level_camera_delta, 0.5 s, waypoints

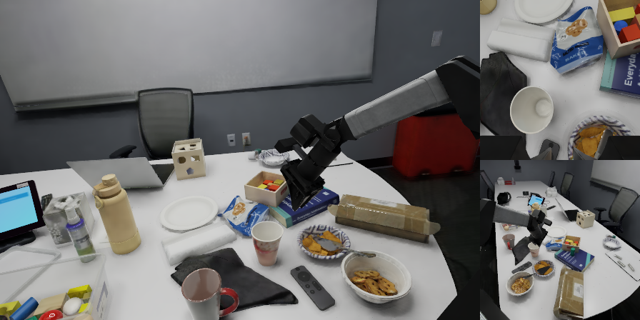R 117 449 661, -49 82 30, 71 18 68, 26. Camera 620, -4 41 91, 100 10 0

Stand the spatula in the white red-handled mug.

R569552478462512456499
